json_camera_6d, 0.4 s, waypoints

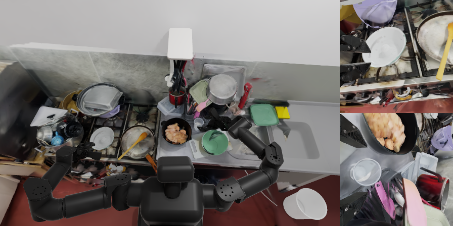R 225 67 1405, -60 2 80, 57 -69 44, 97. L -526 231 1310, 1 2 100, -23 97 -2, 24. Camera 1321, 1 -54 -84
{"right": {"position": [0.225, 0.067, 1.405], "rotation": [-0.560, -0.725, -0.400, 0.573, -0.688, 0.444], "gripper": 0.097}, "left": {"position": [-0.526, 0.231, 1.310], "rotation": [0.973, 0.229, -0.012, -0.229, 0.973, -0.017], "gripper": 0.024}}

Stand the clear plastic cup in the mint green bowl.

{"right": {"position": [0.209, 0.073, 1.436], "rotation": [-0.563, -0.725, -0.398, 0.574, -0.689, 0.443], "gripper": 0.090}, "left": {"position": [-0.526, 0.231, 1.310], "rotation": [0.973, 0.229, -0.012, -0.230, 0.973, -0.018], "gripper": 0.025}}
